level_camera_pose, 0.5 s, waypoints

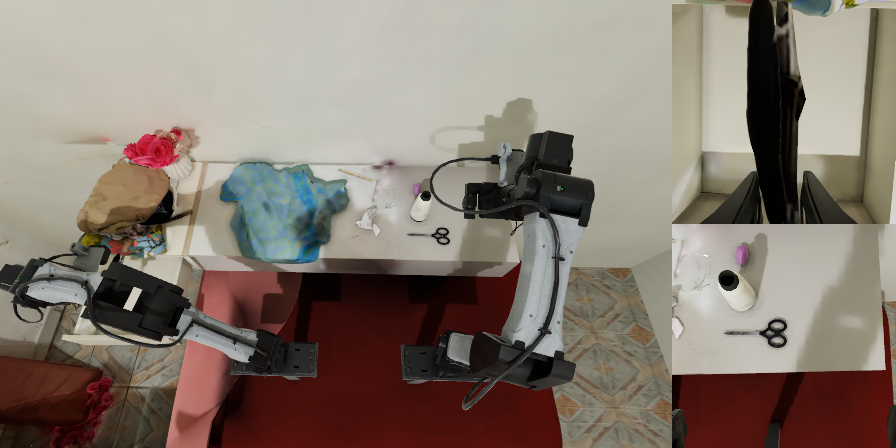R 311 642 374, 0 89 46, 100 2 -3, 98. L -577 864 270, -6 94 35, 100 5 3, 22. Camera 1062, -1 89 46, 100 1 0
R578661344500589546600502497098 L356716317494594535600505503022

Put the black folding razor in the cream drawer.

L340729316495595532600506498015
